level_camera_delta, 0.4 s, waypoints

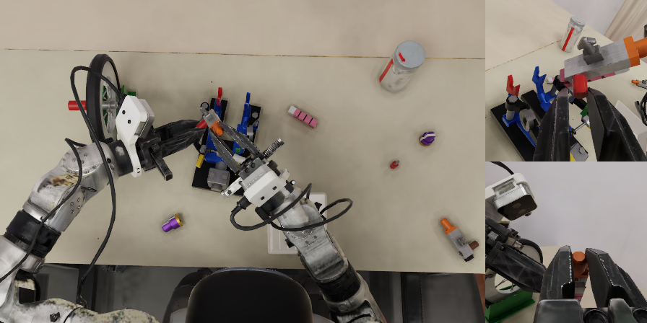R -32 711 224, -66 -25 71, 75 -25 61, 12. L -69 758 242, 86 26 44, 51 -35 -79, 10. Camera 938, 0 97 25, 100 0 0

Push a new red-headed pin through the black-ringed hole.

R498500498500499500488 L501500500500500500516
